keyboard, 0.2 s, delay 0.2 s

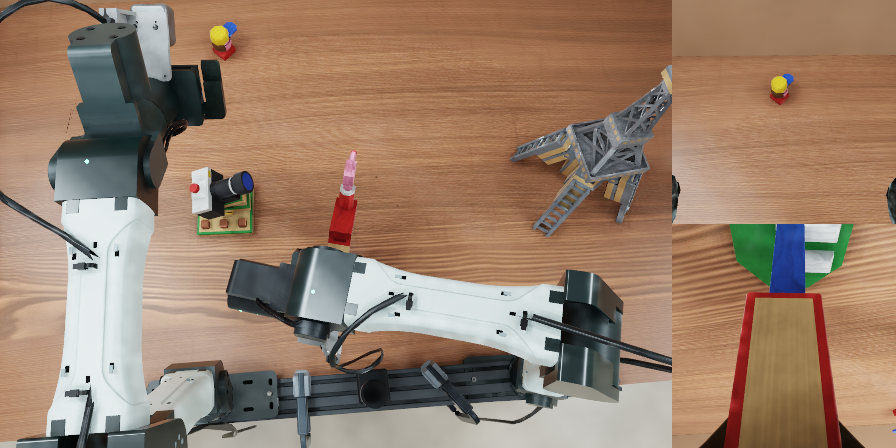R -9 727 172, 8 89 46, -98 0 17, 31. L -210 564 381, -2 58 81, 100 0 2, 88. Camera 883, -1 95 31, 100 1 0

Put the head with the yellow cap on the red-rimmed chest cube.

R> a1 x16
